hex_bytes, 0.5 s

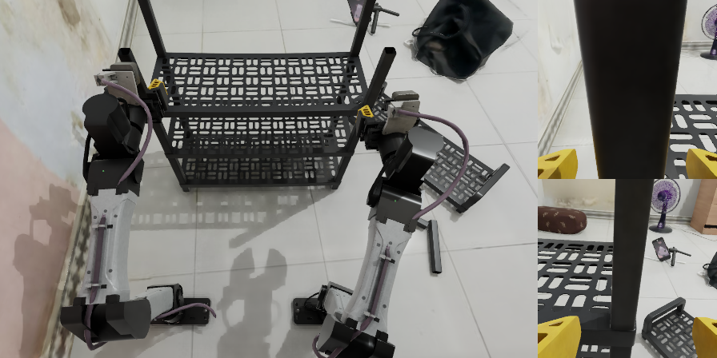R 255 484 467, -1 4 100, 100 -10 1, 61. L -277 472 523, -3 3 100, 100 0 3, 58. Camera 940, 1 86 51, 100 -2 0

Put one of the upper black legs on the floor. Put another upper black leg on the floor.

8AF7D1A1C8048238A35848008008008007F77FE878
